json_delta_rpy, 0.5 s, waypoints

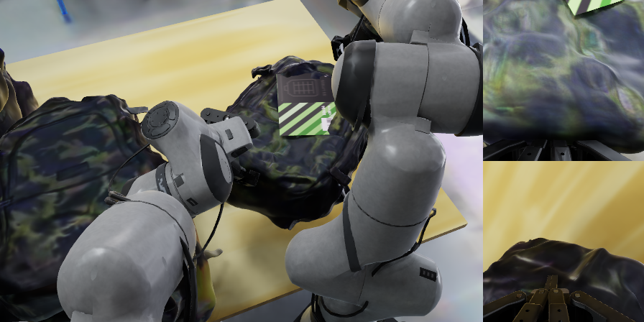R 373 -715 392, 32 17 -93, -90 -24 -35, 0. L 316 -300 390, -9 -46 -89, -94 -24 22, 0. Camera -77 119 1252, 41 -43 -81, -72 -69 0

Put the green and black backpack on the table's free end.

{"right": {"position": {"x": -24.6, "y": 0.5, "z": -62.4}, "rotation": {"roll": 5.1, "pitch": -0.8, "yaw": -0.2}}, "left": {"position": {"x": -9.9, "y": -77.1, "z": -40.5}, "rotation": {"roll": -4.5, "pitch": -2.1, "yaw": -2.9}}}
